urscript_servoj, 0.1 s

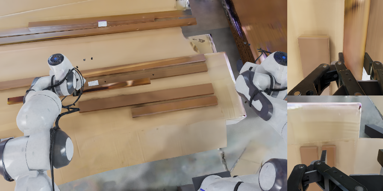R joints -1 -11 -25 -140 -6 130 -112, 411 -537 213, 0 0 -100, -100 2 0, 85. L joints -2 31 -1 -107 -2 137 89, 636 286 73, -2 -3 -100, 100 -3 -2, 36. Camera 97 19 1260, 35 -6 -93, -18 -98 0
servoj([-0.0187, -0.1877, -0.4399, -2.4433, -0.1062, 2.2685, -1.9551]) # right
rq_move(9) # right
servoj([-0.0413, 0.5454, -0.0147, -1.8617, -0.0353, 2.3902, 1.5446]) # left
rq_move(152) # left

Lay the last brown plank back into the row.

rq_move(8) # right
servoj([-0.1134, 0.4970, -0.0081, -1.9081, 0.0023, 2.4160, 1.4420]) # left
rq_move(255) # left
